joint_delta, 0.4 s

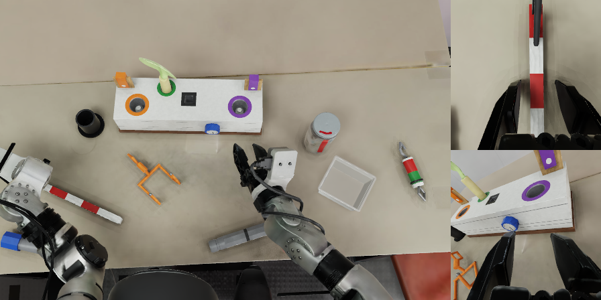R joints -21 -50 43 -15 79 -6 -23, 341 -91 75, 88 36 -31, 18 -86 -47, 38. L joints -43 17 51 12 -47 70 71, 293 352 15, 20 45 -87, 92 -40 0, 37. Camera 79 -54 924, 29 0 -96, 1 -100 0

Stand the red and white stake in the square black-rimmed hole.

R500500500500500500500501 L503501502501500496498463
